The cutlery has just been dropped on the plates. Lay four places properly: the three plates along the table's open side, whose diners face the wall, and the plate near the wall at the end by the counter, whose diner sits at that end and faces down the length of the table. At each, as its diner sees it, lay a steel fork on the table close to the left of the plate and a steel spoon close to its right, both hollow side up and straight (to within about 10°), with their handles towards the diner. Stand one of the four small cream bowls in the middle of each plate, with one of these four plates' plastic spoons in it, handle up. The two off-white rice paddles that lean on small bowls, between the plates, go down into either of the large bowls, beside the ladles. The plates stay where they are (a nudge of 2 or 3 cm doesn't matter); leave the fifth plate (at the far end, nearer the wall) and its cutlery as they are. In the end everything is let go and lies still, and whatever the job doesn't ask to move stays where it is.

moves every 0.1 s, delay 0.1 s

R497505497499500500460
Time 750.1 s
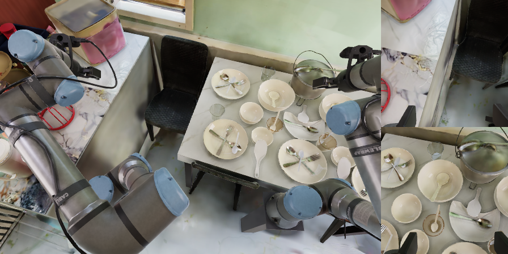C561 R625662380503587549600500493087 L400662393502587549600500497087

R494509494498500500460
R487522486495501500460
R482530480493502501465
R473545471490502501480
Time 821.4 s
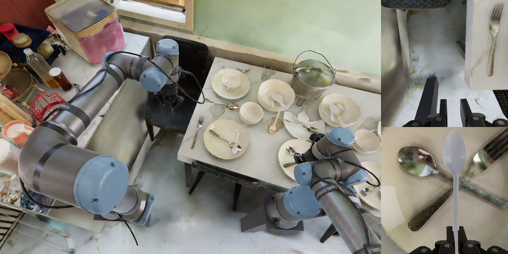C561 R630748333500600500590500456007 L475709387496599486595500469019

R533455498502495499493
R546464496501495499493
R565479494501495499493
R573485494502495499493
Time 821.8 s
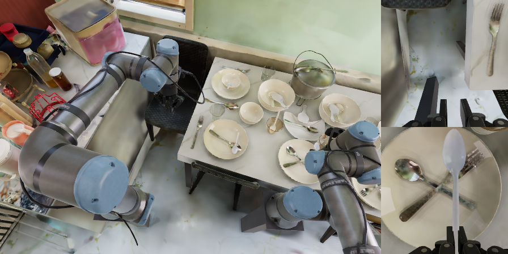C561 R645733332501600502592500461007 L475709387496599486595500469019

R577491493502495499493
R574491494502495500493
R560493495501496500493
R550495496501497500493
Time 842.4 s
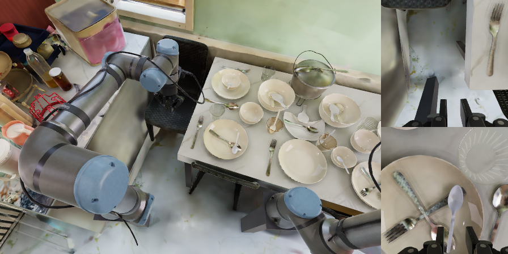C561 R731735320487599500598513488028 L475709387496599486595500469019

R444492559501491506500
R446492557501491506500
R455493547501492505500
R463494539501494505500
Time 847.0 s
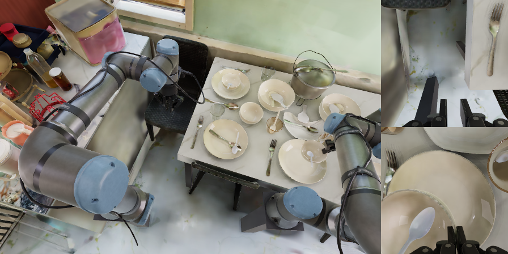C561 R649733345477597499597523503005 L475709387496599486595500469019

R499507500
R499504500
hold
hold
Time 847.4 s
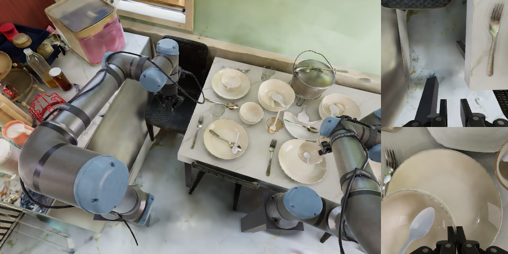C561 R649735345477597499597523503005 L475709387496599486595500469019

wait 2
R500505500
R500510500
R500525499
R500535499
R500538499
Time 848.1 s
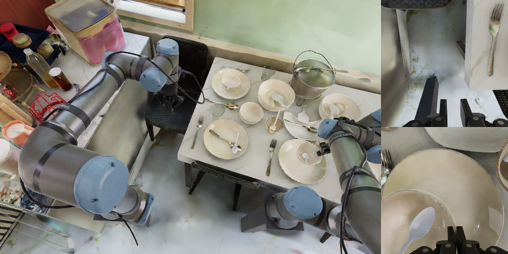C561 R649742345477597499597523503005 L475709387496599486595500469019

R500533500
R500523500
R500516499
R500507499500500500519
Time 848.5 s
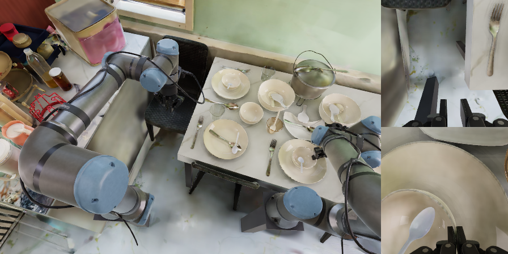C561 R649752345477597499597523503005 L475709387496599486595500469019

R500503499500500500519
R500500500500500500519
R500500500500500500508
hold
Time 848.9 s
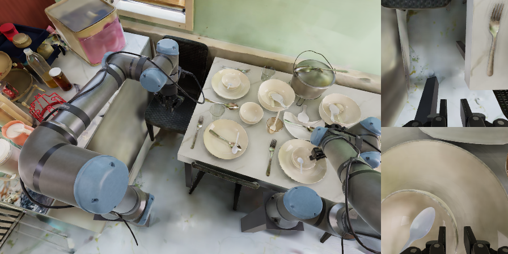C561 R649752345477597499597523503024 L475709387496599486595500469019

hold
R500495500
R500489500
R501475499500501500505
R502466499500501499505
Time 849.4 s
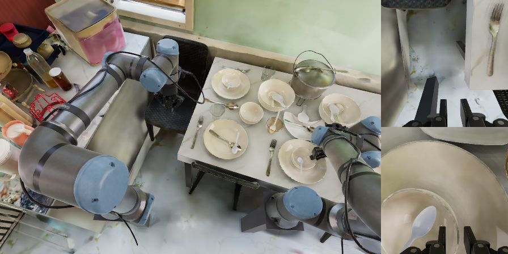C561 R649749345477597499597523503024 L475709387496599486595500469019

R515465493500502498496
R528471487500503496492
R550483476500504495492
R562489470500505495500
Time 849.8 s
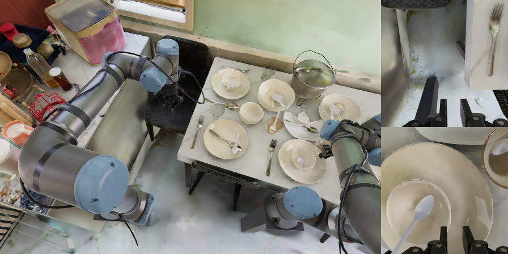C561 R657738341481598500598519500020 L475709387496599486595500469019

R573496464500505495500
R574497463499505494500
R575498463499505494500
R575498463499505494500
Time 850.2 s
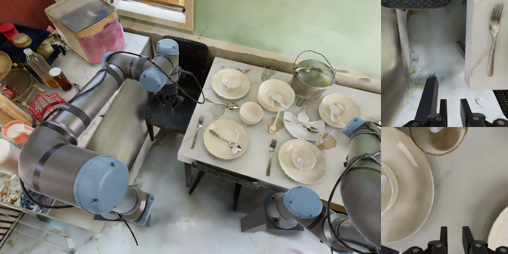C561 R683737328487599500599513493020 L475709387496599486595500469019

R575498463500505495500
R575498463500505494500
R573498464500505494500
R571498465499505494500
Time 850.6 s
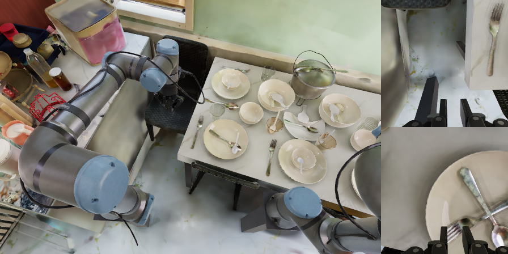C561 R710736314494600501599506487020 L475709387496599486595500469019

R560498470499504496500
R550498475500504497500
R532499483500502498500
R522500488
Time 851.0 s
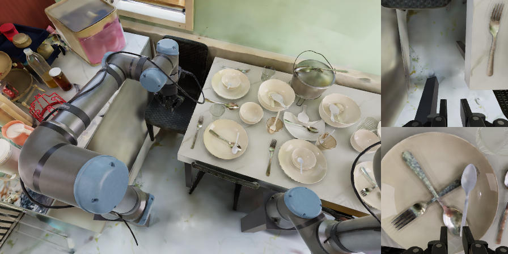C561 R729735304499600500598501482020 L475709387496599486595500469019

R509500495
R504500497
hold
hold
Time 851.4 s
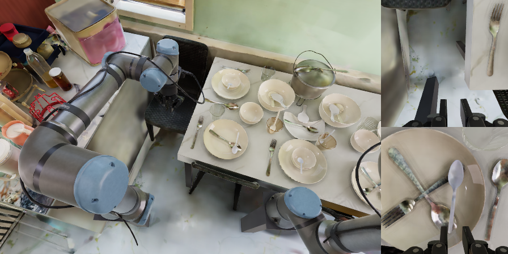C561 R731736303499600500598501482020 L475709387496599486595500469019

R501504502500502499500
R501507505
R503519513500506500500
R504528518500508500500
R504541518500508500500
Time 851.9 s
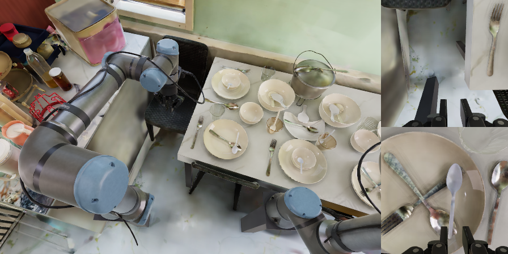C561 R732741307500600500597500476020 L475709387496599486595500469019

R503547514500505500500
R501543506
R500534503
R500521500
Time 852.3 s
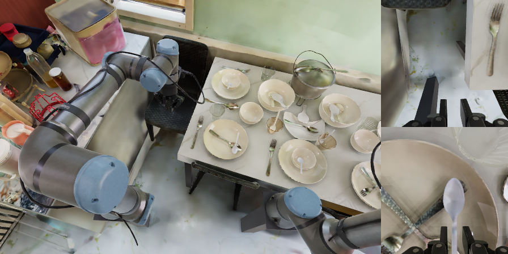C561 R733755310500600500596500472020 L475709387496599486595500469019

R500515500
R500507500500500500480
R499503500500500500480
R500501500500500500480
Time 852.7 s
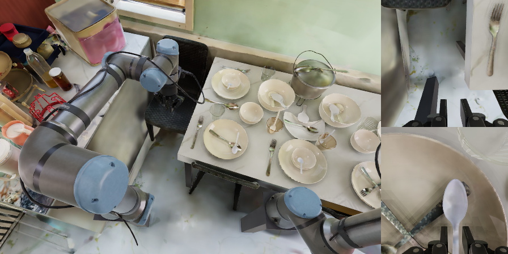C561 R733759310500600500596500472014 L475709387496599486595500469019

R500501500500500500487
R500500500500500500487
R500500500500500500487
hold
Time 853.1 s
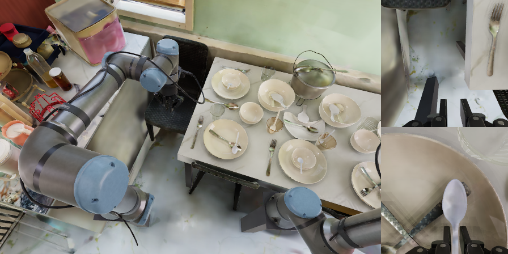C561 R733759310500600500596500472014 L475709387496599486595500469019

R499497500
R499493500
R500488500
R501485500
R501477501
R500469500499500500490
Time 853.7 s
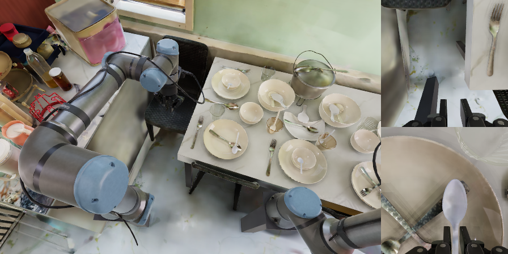C561 R733754310500600500596500472014 L475709387496599486595500469019

R498456508498500501490
R496450516497501501490
R491455537497501501490
R487465550496501500490
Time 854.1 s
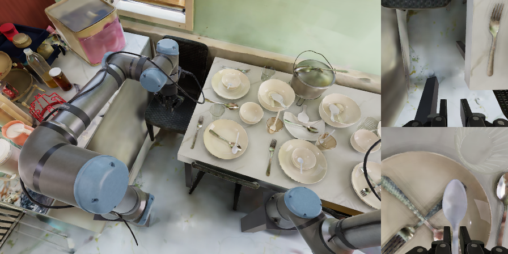C561 R731738315498600497596501471014 L475709387496599486595500469019

R482479567496501500490
R480484574496501500490
R479490577497501501490
R479491575497501501490
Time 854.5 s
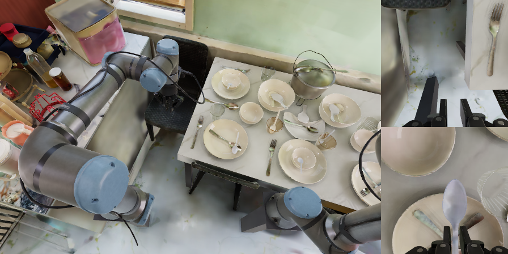C561 R725732341498600492595500470014 L475709387496599486595500469019

R483493561497501501490
R485493551
R491496532498501501490
R494498522
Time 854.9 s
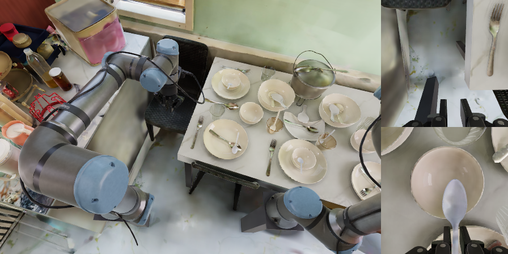C561 R720729361497599490595500469014 L475709387496599486595500469019

R498500509
R499500504
hold
hold
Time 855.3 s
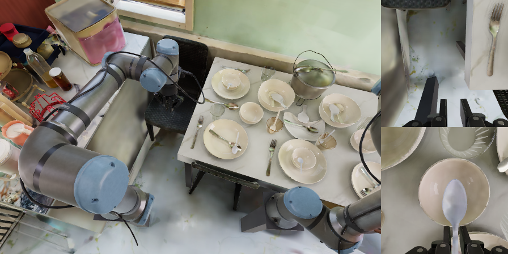C561 R720729363496599489595500468014 L475709387496599486595500469019

R500503500496500501490
R500506500493500502490
R501516500483500505490
R501523500476500507490
R502530501468499509490
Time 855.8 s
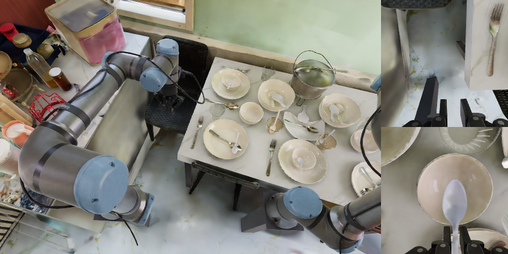C561 R720734363490595472595500468014 L475709387496599486595500469019

R502532500465499510490
R502528500470500509490
R501522499477500507490
R500519499489500503490
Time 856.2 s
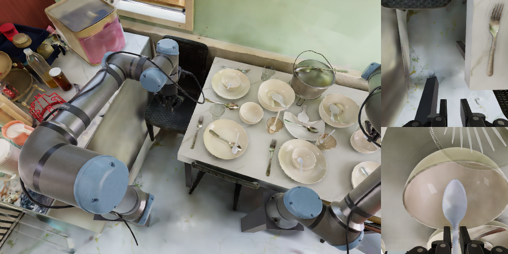C561 R720744363480577440595500468014 L475709387496599486595500469019

R501522500496500501490
R501519500
R500516500
R500508499499500500514
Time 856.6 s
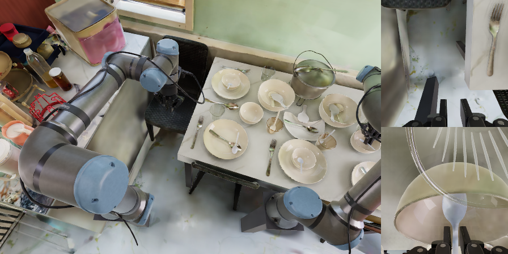C561 R720750363479575437595500469014 L475709387496599486595500469019

R500504499499500500510
R500500499500500500510
hold
hold
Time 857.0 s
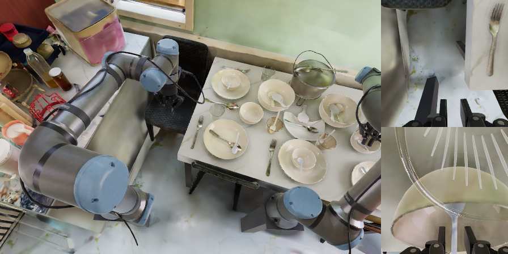C561 R720751363479574437595500469023 L475709387496599486595500469019

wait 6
R500495500
R500490500
R500477500
R501469501
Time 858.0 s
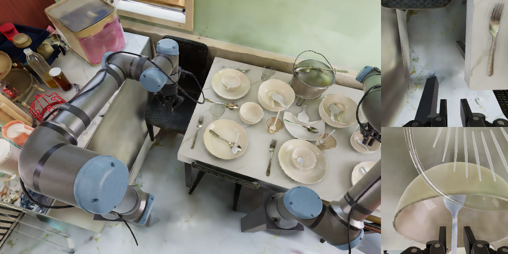C561 R720748362479575437595500469023 L475709387496599486595500469019

R501471501500501500509
R500481500500502499509
R499490499500509496508
R499493499500516493500
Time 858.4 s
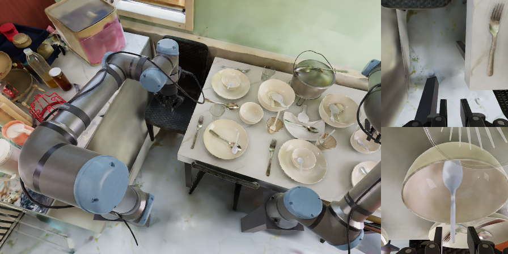C561 R720740363478575437594499466032 L475709387496599486595500469019

R499494495501528489494
R499492492501535486495
R498492483502542483495
R497493477501545482500
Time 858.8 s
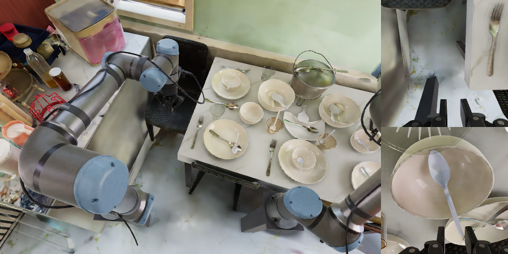C561 R720737360468580449572485432026 L475709387496599486595500469019

R496496469501545482500
R496496467501542483500
R496498468501539484500
R496498472501538484500
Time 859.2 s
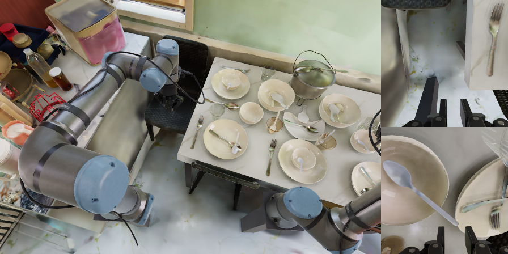C561 R718736348464588469522476406027 L475709387496599486595500469019

R497500473501541483500
R497500471502545482500
R497499470502547481500
R497499470502547481500
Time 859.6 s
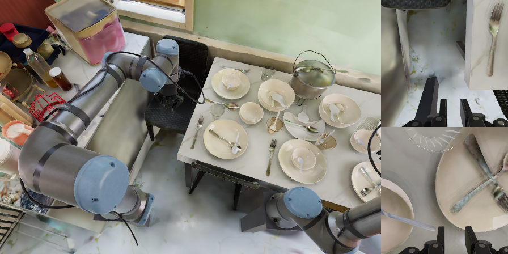C561 R716736338473595488465479409027 L475709387496599486595500469019

R498499470501546481500
R498499470501545482500
R499499475501537485500
R499499480501530488500
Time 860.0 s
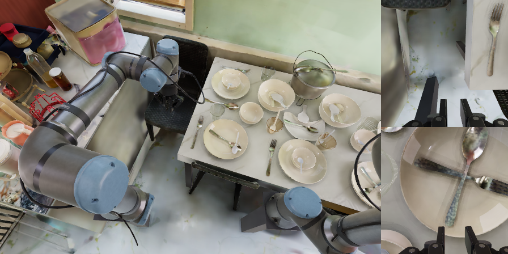C561 R715735328492600499419493442027 L475709387496599486595500469019

R500500487500520492500
R499500490500514495500
R500500496500506498500
hold
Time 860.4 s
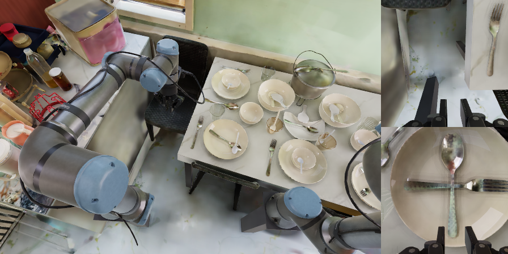C561 R715735324499600500409500459027 L475709387496599486595500469019

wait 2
R501505499
R501510499
R501524497
R501535496
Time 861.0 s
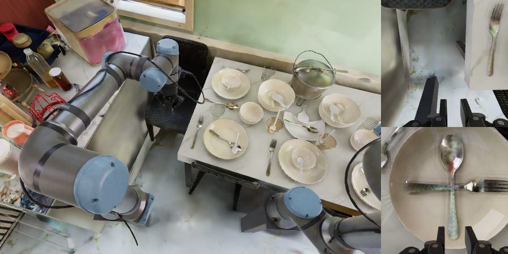C561 R715738324500600500409500459027 L475709387496599486595500469019

R501547496
R501551497
R500545498
R500535498
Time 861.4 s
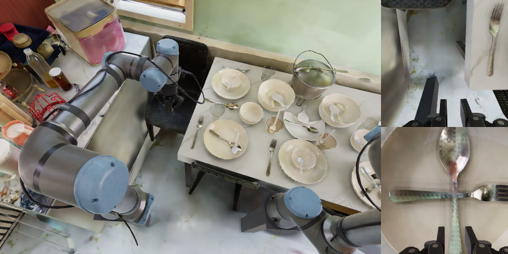C561 R716755323500600500409500459027 L475709387496599486595500469019

R499522499
R499516499
R499508500500500500473
R500503500500500500473
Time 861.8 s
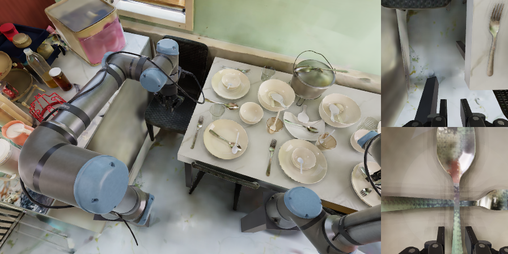C561 R716761323500600500409500459026 L475709387496599486595500469019

R500501500500500500475
R499501500500500500489
R500501500500500500490
R499501500500500500490
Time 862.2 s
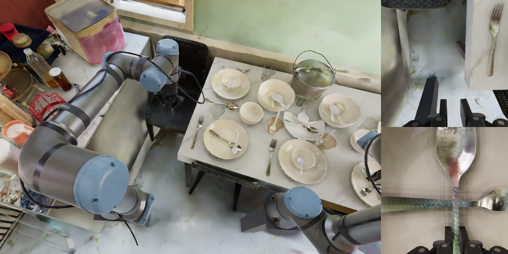C561 R716761323500600500409500459011 L475709387496599486595500469019

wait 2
R499496500
R499492500
R500487500
R501485501
R501475500
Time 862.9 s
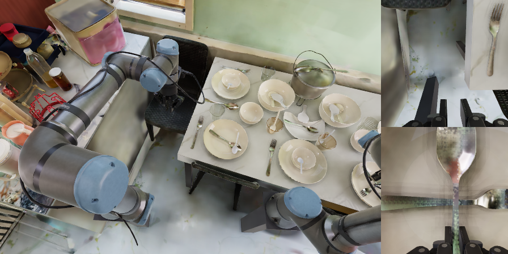C561 R715758323500600500409500459011 L475709387496599486595500469019

R500465500
R500455500
R501453500
R501464501
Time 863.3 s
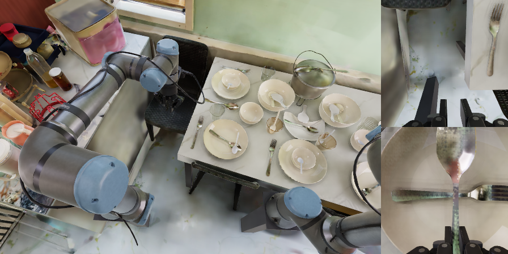C561 R715744323500600500409500459011 L475709387496599486595500469019

R501476501
R500491500
R500495500
hold
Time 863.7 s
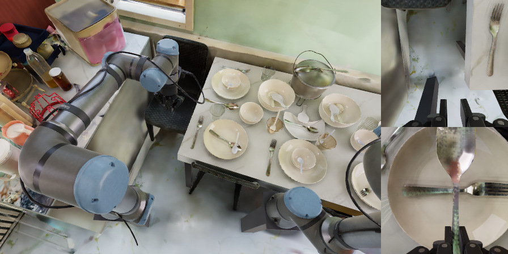C561 R715738323500600500409500459011 L475709387496599486595500469019

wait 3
R497500500500496500490
R494500500500492500490
R485500499500481499490
R478500498500474498490
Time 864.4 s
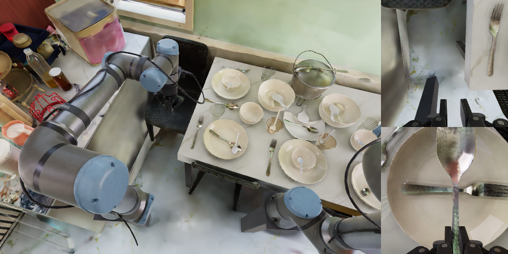C561 R713738323500600500413500451011 L475709387496599486595500469019

R468500498500462498490
R464500498500456497490
R459500497500450497490
R458500497500450497490
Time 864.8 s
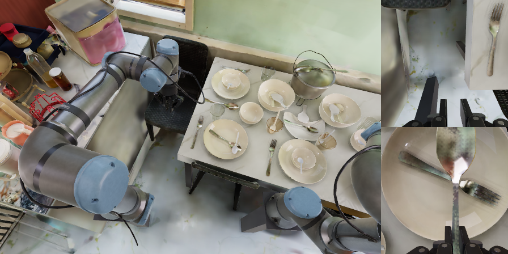C561 R701738322503600501449502414011 L475709387496599486595500469019

R458499497500449497490
R458500497500449497490
R457500496500448497490
R457500497500449498490
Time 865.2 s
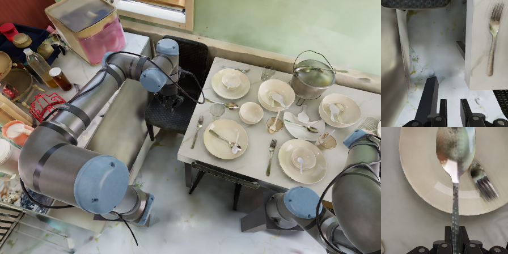C561 R685738321505600504510503401011 L475709387496599486595500469019

R458502497500449498490
R459505497501449498490
R467512498501449497490
R474516499500451497490
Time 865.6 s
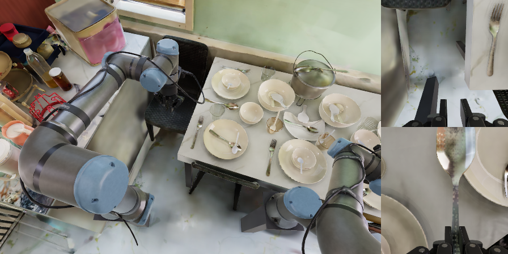C561 R671740320504600507568502427011 L475709387496599486595500469019

R485518500500459498490
R491517500500465498490
R497515500500478499490
R498515500500486499490
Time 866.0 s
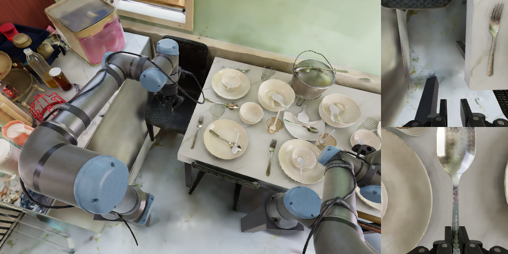C561 R667746320503600509594500465011 L475709387496599486595500469019

R500523500500495500490
R500533500
R500538500
R499535500
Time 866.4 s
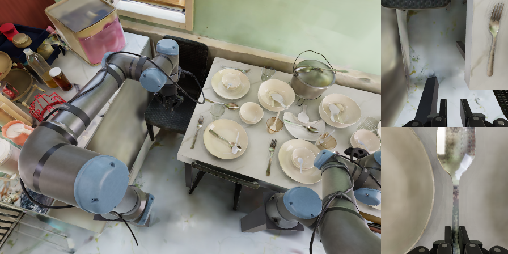C561 R667756320503600509595500469011 L475709387496599486595500469019

R499525500
R499517500
R500507500500500500514
R500503500500500500509
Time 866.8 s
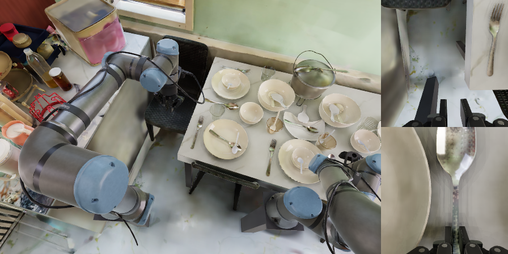C561 R667763320503600509595500469011 L475709387496599486595500469019

R500500500500500500509
hold
hold
hold
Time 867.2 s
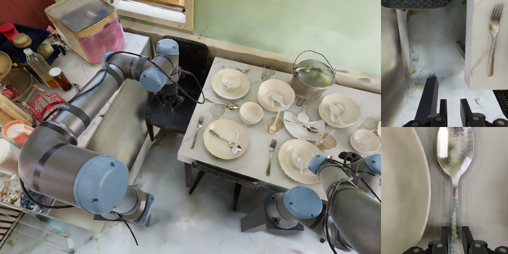C561 R667763320503600509595500469020 L475709387496599486595500469019

hold
R500495500
R500490500
R500480501500500500508
R500475501500500500508
